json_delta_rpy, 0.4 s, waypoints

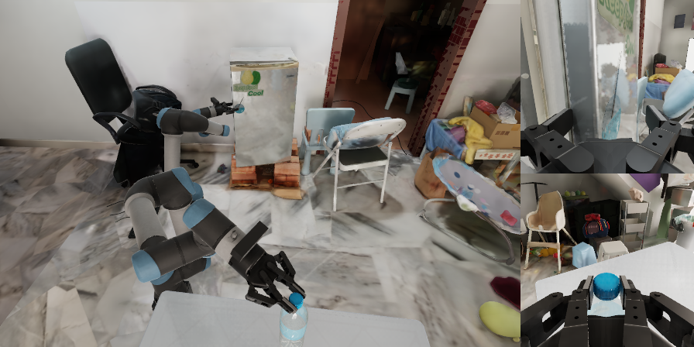R 517 -601 1010, 80 -50 -34, -53 -85 0, 28. L 169 891 748, 83 56 -1, 56 -83 0, 85. Camera 468 -908 1589, -5 78 -62, 100 7 0

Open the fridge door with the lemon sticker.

{"right": {"position": {"x": -9.7, "y": 106.3, "z": -5.8}, "rotation": {"roll": 0.4, "pitch": 0.2, "yaw": 11.7}, "grip": 0.01}, "left": {"position": {"x": 46.6, "y": -116.8, "z": 6.0}, "rotation": {"roll": 0.1, "pitch": -0.2, "yaw": 4.6}}}
